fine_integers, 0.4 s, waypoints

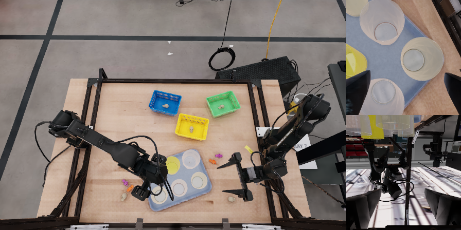R -198 -180 201, -16 99 2, -99 -16 -1, 79. L -206 76 147, -25 -32 -91, -88 46 8, 73. Camera -302 16 1030, 41 0 -91, 0 -100 1
-19844,-17979,20090,-13149,11105,13264,7917,-20636,7581,14692,14426,-23325,1999,7335

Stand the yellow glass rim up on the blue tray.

-19847,-17982,20092,-13155,11093,13269,7980,-20440,8017,15320,14149,-22945,2344,7978
